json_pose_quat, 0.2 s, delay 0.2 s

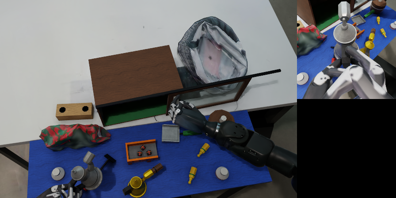R 547 -102 140, 76 16 -63, -19 98 2, 14, tips -74 92 150, -80 131 159, -83 101 130, -110 121 131, -97 103 84. L 291 214 213, 55 -58 -61, -65 -75 12, 12, tips 65 102 153, 68 139 158, 74 111 130, 101 133 132, 88 112 84. Camera 140 38 957, 46 -5 -89, -11 -99 0
{"right": {"position": [0.547, -0.102, 0.140], "rotation": [0.425, -0.082, 0.900, 0.052], "gripper": 0.014, "thumb": [-0.074, 0.092, 0.150], "index": [-0.080, 0.131, 0.159], "middle": [-0.083, 0.101, 0.130], "ring": [-0.110, 0.121, 0.131], "little": [-0.097, 0.103, 0.084]}, "left": {"position": [0.291, 0.214, 0.213], "rotation": [0.206, 0.848, -0.290, 0.393], "gripper": 0.012, "thumb": [0.065, 0.102, 0.153], "index": [0.068, 0.139, 0.158], "middle": [0.074, 0.111, 0.130], "ring": [0.101, 0.133, 0.132], "little": [0.088, 0.112, 0.084]}}

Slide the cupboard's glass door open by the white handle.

{"right": {"position": [0.549, -0.123, 0.139], "rotation": [0.423, -0.078, 0.902, 0.047], "gripper": 0.000}, "left": {"rotation": [0.206, 0.848, -0.289, 0.393], "gripper": 0.000, "index": [0.068, 0.139, 0.157]}}
